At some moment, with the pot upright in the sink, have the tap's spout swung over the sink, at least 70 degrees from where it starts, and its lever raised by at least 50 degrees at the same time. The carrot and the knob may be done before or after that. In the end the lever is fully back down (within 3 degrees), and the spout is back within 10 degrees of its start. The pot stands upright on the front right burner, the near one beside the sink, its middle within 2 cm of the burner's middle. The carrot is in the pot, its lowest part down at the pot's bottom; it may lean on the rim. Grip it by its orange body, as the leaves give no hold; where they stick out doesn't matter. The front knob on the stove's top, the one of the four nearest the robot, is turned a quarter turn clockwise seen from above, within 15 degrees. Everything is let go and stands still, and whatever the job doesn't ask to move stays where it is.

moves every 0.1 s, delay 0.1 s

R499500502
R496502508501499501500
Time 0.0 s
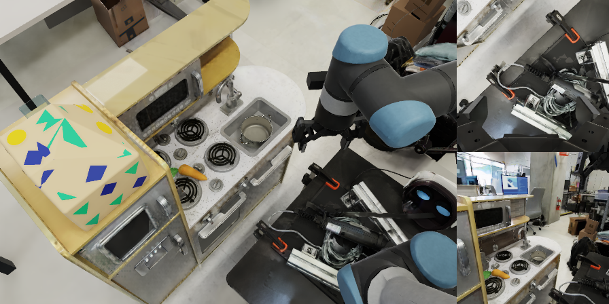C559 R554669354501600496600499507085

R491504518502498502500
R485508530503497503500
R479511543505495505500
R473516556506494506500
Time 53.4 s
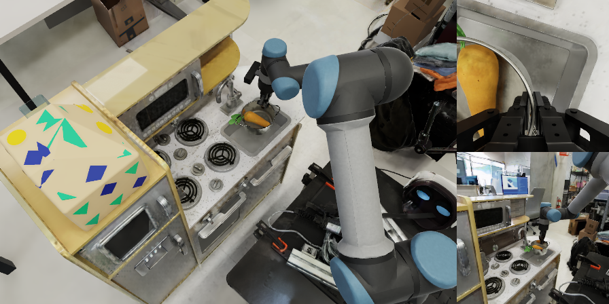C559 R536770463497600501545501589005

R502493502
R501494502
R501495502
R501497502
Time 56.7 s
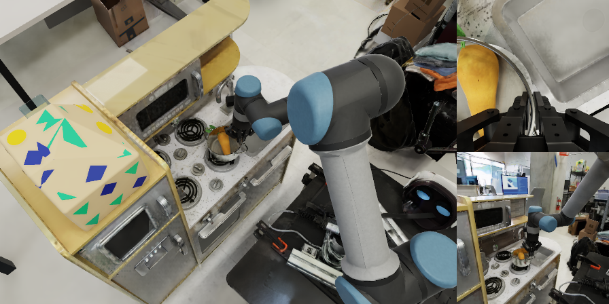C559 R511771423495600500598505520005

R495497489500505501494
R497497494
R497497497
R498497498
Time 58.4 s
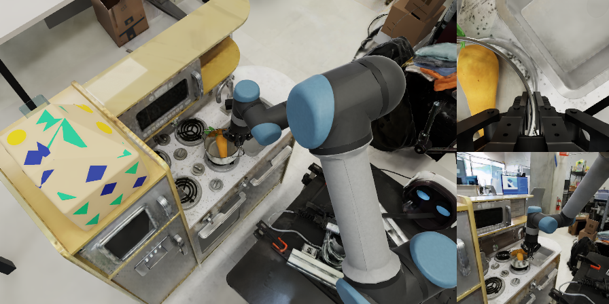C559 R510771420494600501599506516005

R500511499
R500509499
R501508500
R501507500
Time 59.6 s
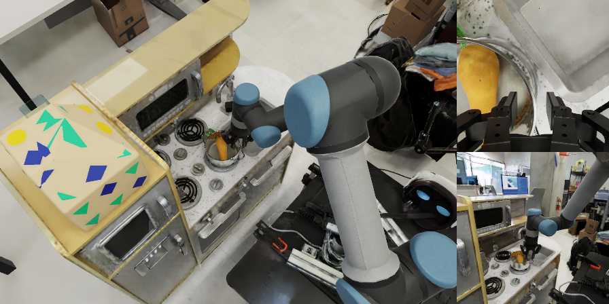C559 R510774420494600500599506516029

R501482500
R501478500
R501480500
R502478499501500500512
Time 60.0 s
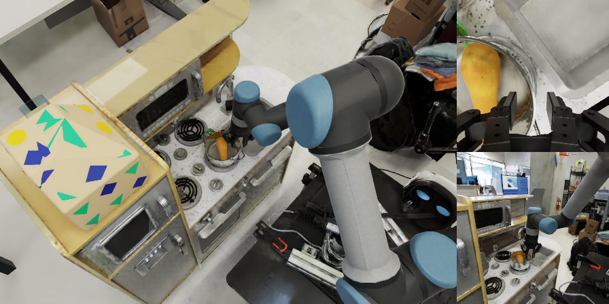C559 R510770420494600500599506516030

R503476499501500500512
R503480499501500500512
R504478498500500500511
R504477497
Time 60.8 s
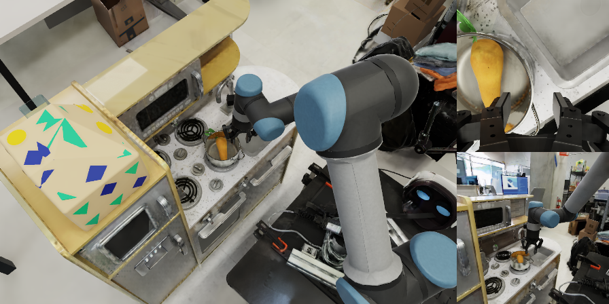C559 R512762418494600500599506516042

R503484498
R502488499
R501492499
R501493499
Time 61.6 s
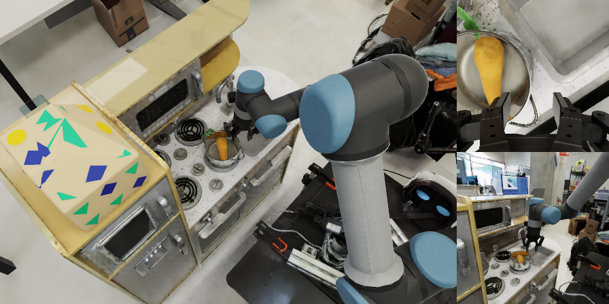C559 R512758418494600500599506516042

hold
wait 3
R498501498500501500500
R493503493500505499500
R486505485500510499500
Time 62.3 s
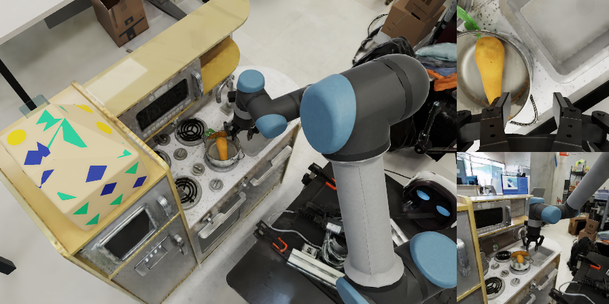C559 R512758418494600500599506515042

R477508474499515498500
R469511464499520498500
R463514455498525497500
R460516448498528497500
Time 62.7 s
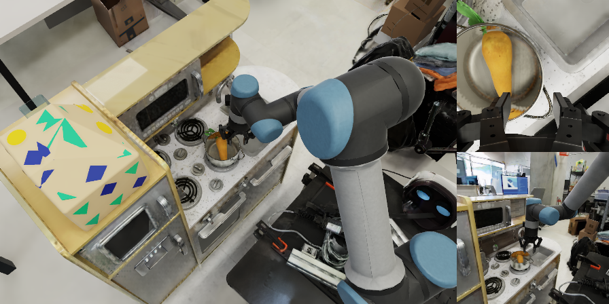C559 R506759412495600501600505502042

R458518444498530497500
R460518442498531497500
R463518443499530497500
R467516447499527497500
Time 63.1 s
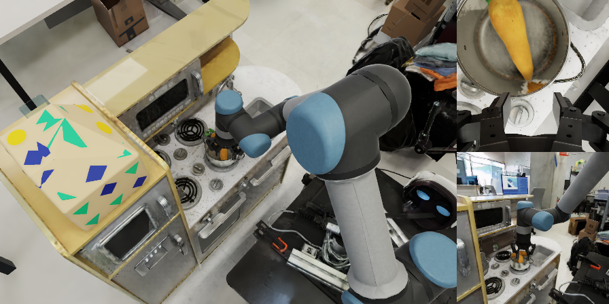C559 R497762399497600500597503476042

R473514454500523497500
R481512465500517498500
R488509476500511498500
R493507485500506499500
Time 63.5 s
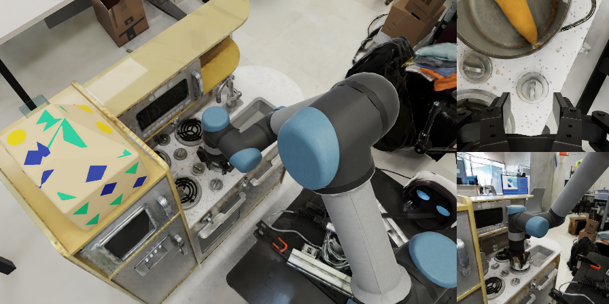C559 R490765389499600500591501459042

R497506491500503499500
R499505495
R500504497
R500504498
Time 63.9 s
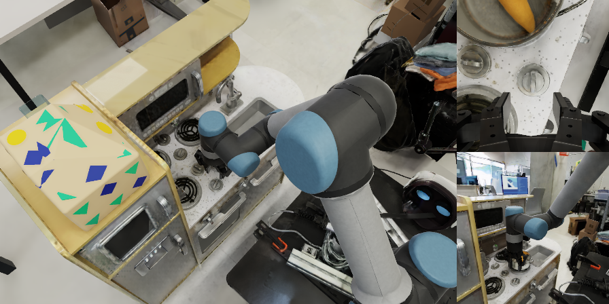C559 R490765387499600500590501457042

R500504498
R500503499
hold
hold
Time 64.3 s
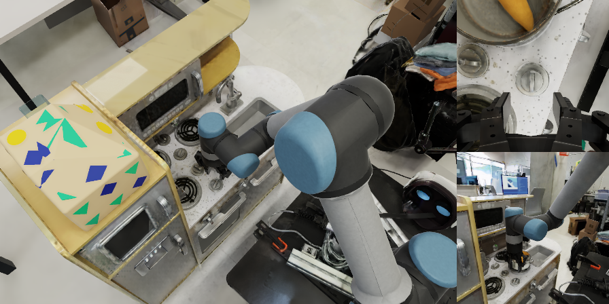C559 R490766386500600500590500457042

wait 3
R500504501
R500510501
R500513501
R500516500
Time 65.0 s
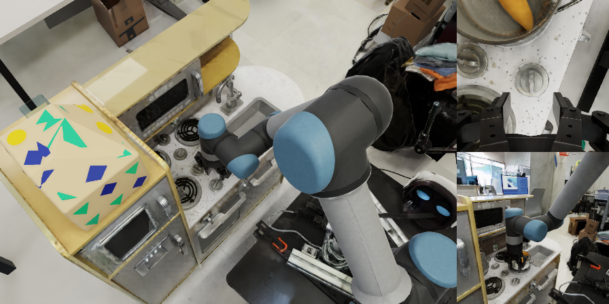C559 R490768386500600500590500457042

R500517500
R500518500
R500514501
R500513501
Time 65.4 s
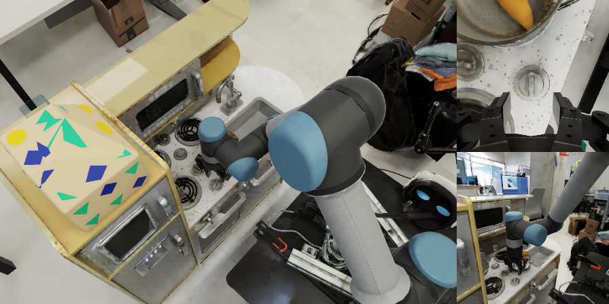C559 R490772386500600500590500457042

R500513501
R500512501
R500512501
R500511501
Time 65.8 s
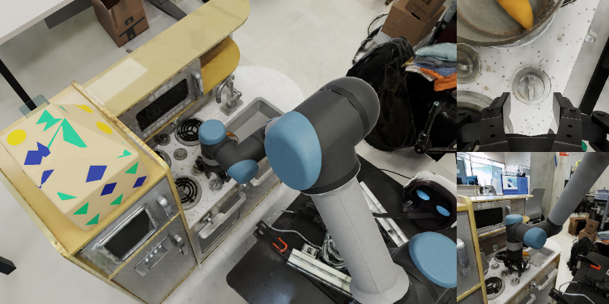C559 R490775386500600500590500457042

R500510500
R500509500
R500509500
R500508501
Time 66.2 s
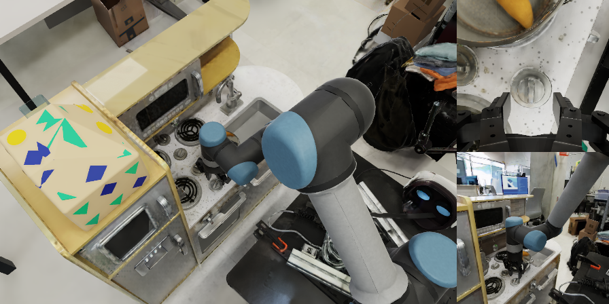C559 R490777386500600500590500457042

R499507501
R499507501
R499506501
R500506500
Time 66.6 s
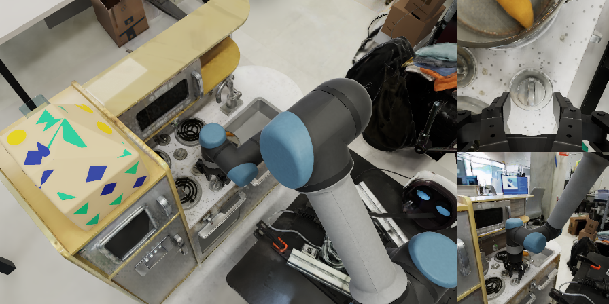C559 R490779386500600500590500457042

R500505500
R500504500
R500504500
R500504500
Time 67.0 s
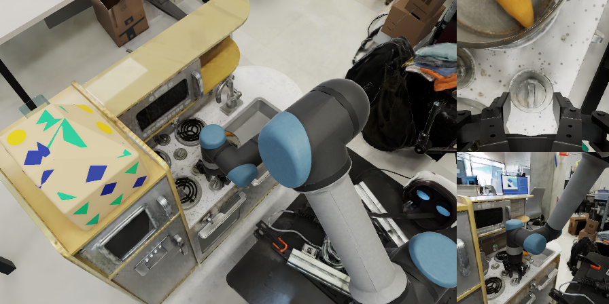C559 R490780386500600500590500457042

R500504500
R500504500
R500504501
R499504501
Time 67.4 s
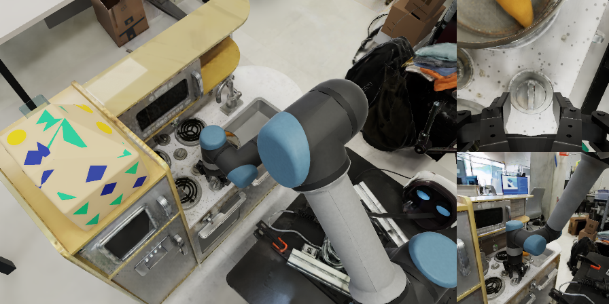C559 R490781386500600500590500457042

R499504501
R500503501
R500503500
hold
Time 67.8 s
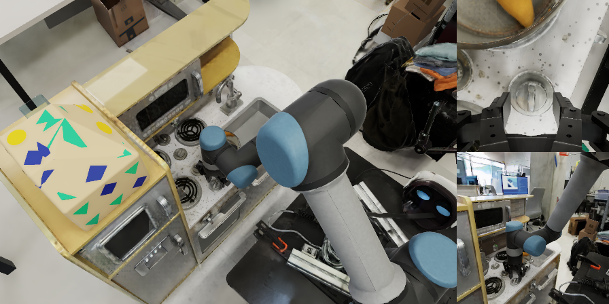C559 R490782386500600500590500457042

R500502500500500500460
R500501500500500500460
R500501500500500500460
hold
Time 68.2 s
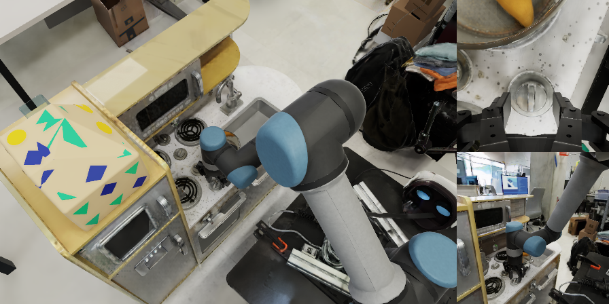C559 R490782386500600500590500457026

R500500500500500500473
R500500500500500500489
R500500500499500500492
R500500500499500500492
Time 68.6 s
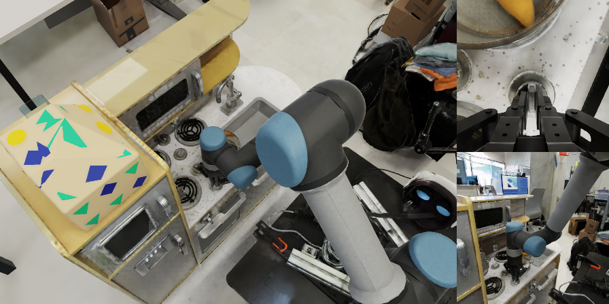C559 R490782386500600500590500457008

R500500500499512500492
R500500500500523500492
R500500500500543500492
R500500500500559500492
R500500500500573500492
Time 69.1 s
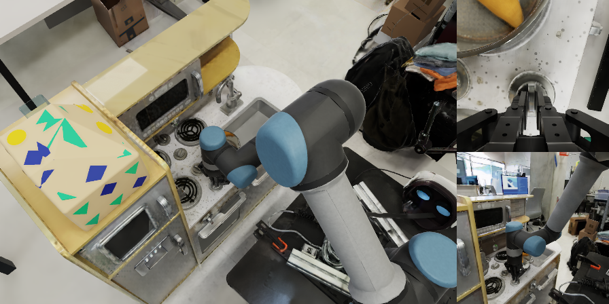C559 R490782386500600500578500437008

R500500500500583500492
R500500500500587500492
R501500500500588500492
R501500500500581500492
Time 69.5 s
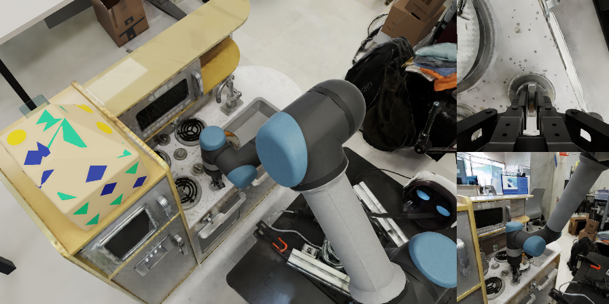C559 R490782386500600500522500402008

R501500500500574500492
R501500500500559500492
R501500500500546500492
R501500500500530500492
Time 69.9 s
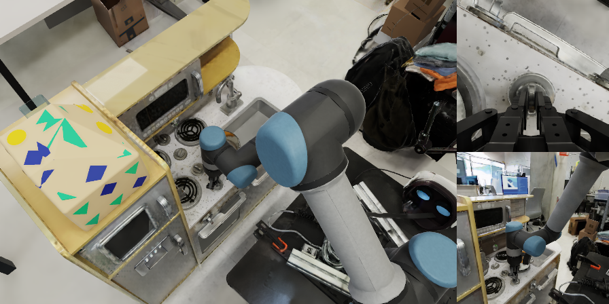C559 R490782386500600500465500406008

R501500500500518500492
R501500499500510500516
R501500499500505500516
R501500499500502500516
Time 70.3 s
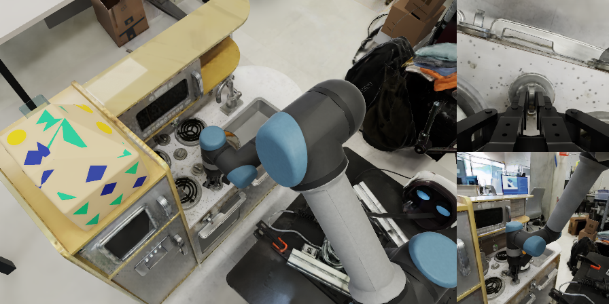C559 R490782386500600500451500413008

R501500499500501500516
R501494500500500500506
R500488500
R500486500
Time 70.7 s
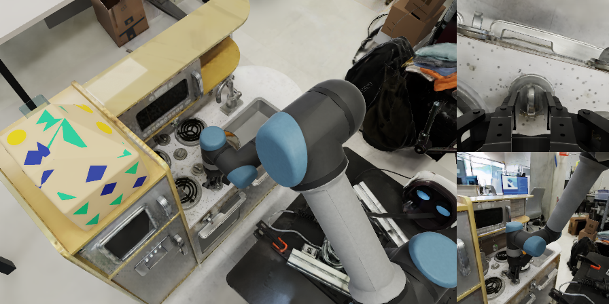C559 R490782386500600500451500413024

R500481501
R499478501
R499480501
R499478501500500500531
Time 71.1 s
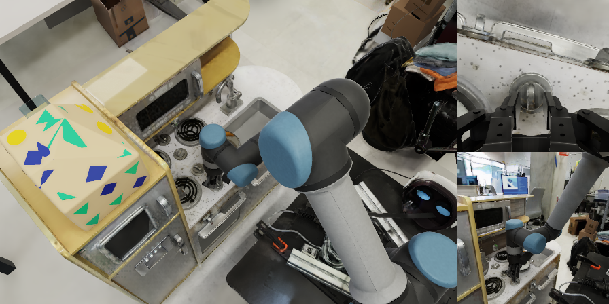C559 R490779386500600500451500413024

R499477501500500500531
R499475501500500500531
R499478501500500500531
R499476501500500500516
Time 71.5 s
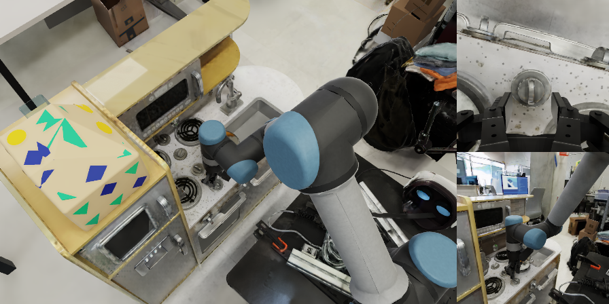C559 R490774386500600500450500413054

R499476501
R500474501
R500475501
R500480501
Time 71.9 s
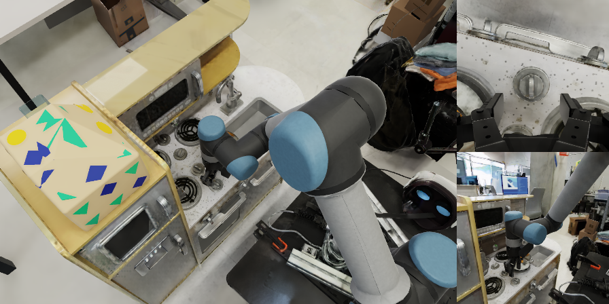C559 R490769386501600499450500413055

R499485501
R499490501
R499493501
R499495501
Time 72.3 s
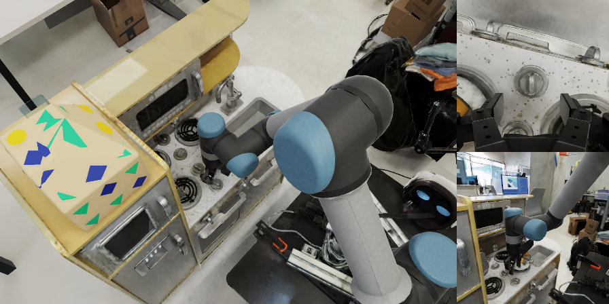C559 R490767386501600499450500413055

R499496501
R499496501
R500497501
hold
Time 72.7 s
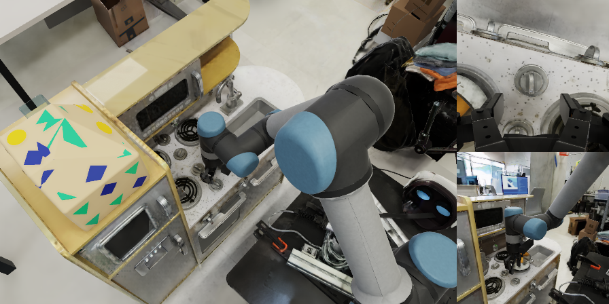C559 R490766386500600500450500413055

hold
hold
hold
hold
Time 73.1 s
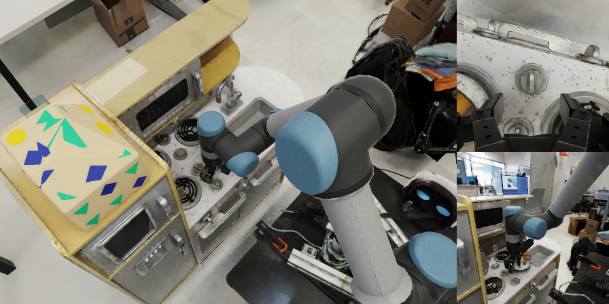C559 R490765386500600500451500413055

hold
hold
hold
hold
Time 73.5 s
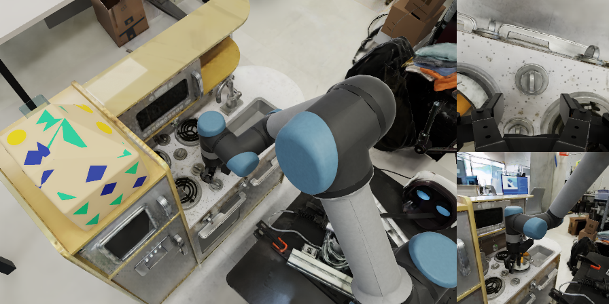C559 R490765386500600500451500413055

hold
hold
hold
hold
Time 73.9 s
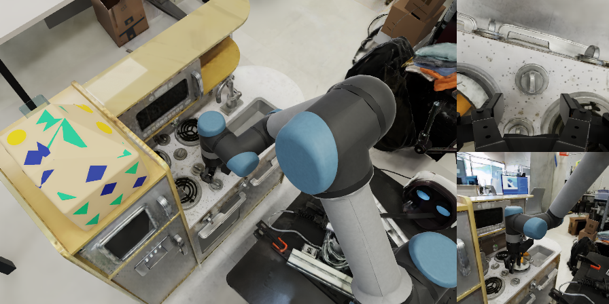C559 R490765386500600500451500413055

hold
hold
hold
hold
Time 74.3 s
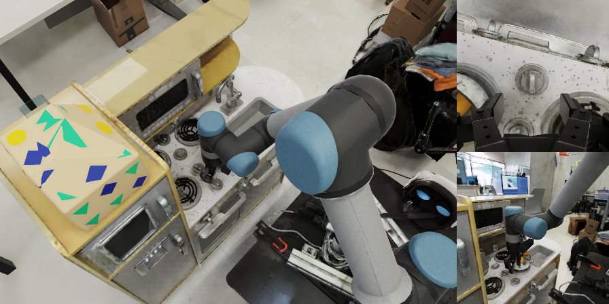C559 R490765386500600500451500413055

done
